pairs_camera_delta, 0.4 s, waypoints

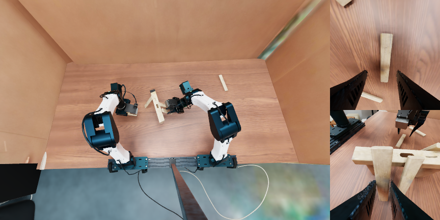R 22 5 875, -75 40 54, -29 -92 27, 24. L -264 5 924, 1 29 96, -15 95 -28, 56. Camera 917, -2 -33 -94

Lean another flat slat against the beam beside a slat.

R: position x=+1 y=+13 z=+13 rotation rx=-2.5 ry=+1.6 rz=+0.1 grip=-24 | L: position x=+2 y=+14 z=+23 rotation rx=-2.2 ry=+0.1 rz=-0.1 grip=+1
